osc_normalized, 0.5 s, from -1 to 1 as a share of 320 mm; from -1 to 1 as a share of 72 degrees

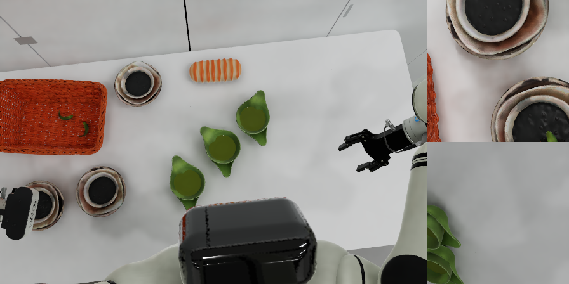R 219 -319 177, -16 60 -79, -74 -59 -30, 59. L 190 454 91, 10 -2 -99, -96 25 -11, 10. Camera 98 12 1032, 21 -2 -98, -10 -99 0

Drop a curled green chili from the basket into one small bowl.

[0.000, 0.000, 0.000, 0.000, 0.000, 0.000, -1.00, 0.000, -0.002, -0.070, -0.006, -0.003, -0.004, 0.24]
